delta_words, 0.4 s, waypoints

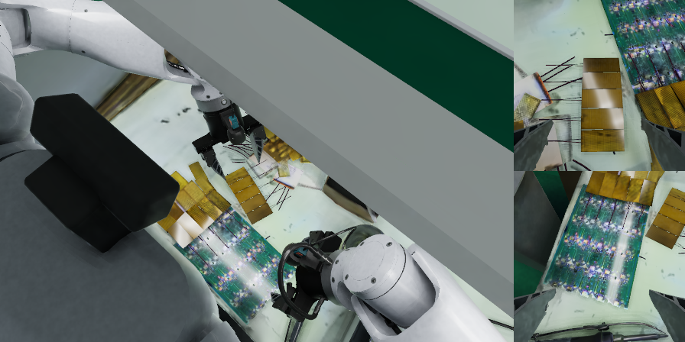R 50 699 143, -43 87 24, 49 0 87, 82. L -35 751 368, 25 87 -42, -86 1 -51, 76. Camera 815, 0 90 43, 100 0 0

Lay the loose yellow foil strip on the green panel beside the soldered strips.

R right 0 tipaway 0 L right 6 down 51 near 23 tipaway 0 close 11
